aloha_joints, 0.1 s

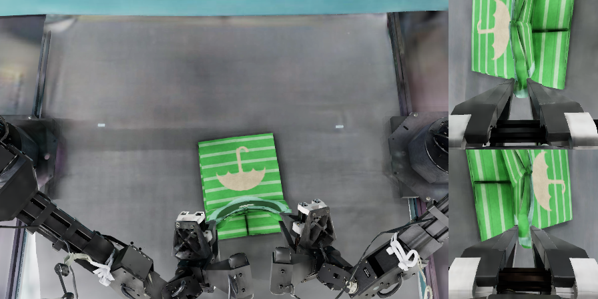R joints 45 16 24 -51 68 67, -145 -121 86, 57 46 -68, 78 -4 63, 11. L joints -37 30 -1 47 63 -58, -160 21 86, 62 -34 -70, -78 -17 -61, 12. Camera -239 -3 902, 28 0 -96, -1 -100 0
[-0.648, 0.522, -0.026, 0.824, 1.092, -1.008, 0.18, 0.791, 0.275, 0.427, -0.895, 1.185, 1.162, 0.17]

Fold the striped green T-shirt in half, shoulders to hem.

[-0.650, 0.521, -0.029, 0.831, 1.094, -1.013, 0.00, 0.789, 0.277, 0.423, -0.901, 1.186, 1.164, 0.00]
